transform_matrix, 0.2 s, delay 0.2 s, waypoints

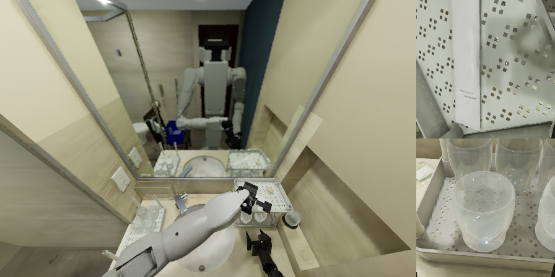R 355 -209 111, 91 8 -40, 9 -100 -1, 84. L 458 -155 341, 39 -35 -85, -75 41 -52, 89. Base. Camera 153 61 983, 79 1 -61, 0 -100 0
right matrix: 0.395 0.087 0.915 0.355 0.029 -0.996 0.082 -0.209 0.918 -0.006 -0.396 0.111; gripper: 0.084
left matrix: -0.534 -0.747 0.394 0.458 -0.839 0.414 -0.352 -0.155 0.100 -0.519 -0.849 0.341; gripper: 0.089
base: 0.000 0.000 0.000

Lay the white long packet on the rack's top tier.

done
